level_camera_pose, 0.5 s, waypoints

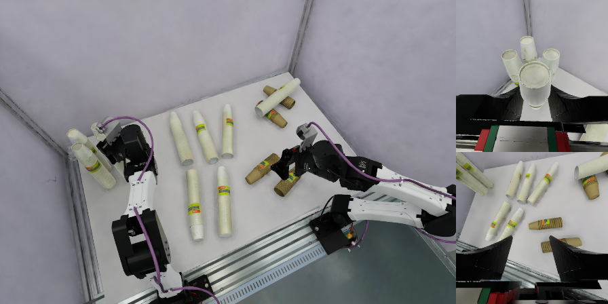R 178 780 430, -64 45 62, 77 29 58, 84. L -412 759 481, -89 15 43, 44 1 90, 45. Camera 1002, 0 86 51, 100 0 0
R545695358436545562577529558084 L397690370411515543544501590045

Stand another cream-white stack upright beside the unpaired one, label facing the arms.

R545695358437545564578528556085 L393701370410515542542502591032
